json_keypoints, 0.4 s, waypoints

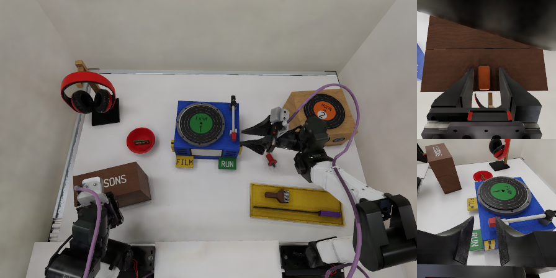R 347 -79 204, 22 97 -4, 97 -22 0, 36. L 149 327 153, 77 21 -61, -25 97 1, 36. Camera 35 49 887, 41 -2 -91, -1 -100 2
{"right": {"points": [319.8, -196.0, 207.8, 319.6, -72.9, 203.6, 373.9, -85.4, 203.5]}, "left": {"points": [57.0, 301.9, 226.2, 141.8, 353.6, 153.3, 155.9, 299.7, 152.8]}}

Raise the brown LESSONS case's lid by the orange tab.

{"right": {"points": [319.8, -196.5, 207.0, 319.6, -73.4, 202.9, 374.0, -86.0, 203.1]}, "left": {"points": [58.9, 301.2, 228.6, 146.0, 351.7, 157.4, 159.8, 296.5, 157.9]}}
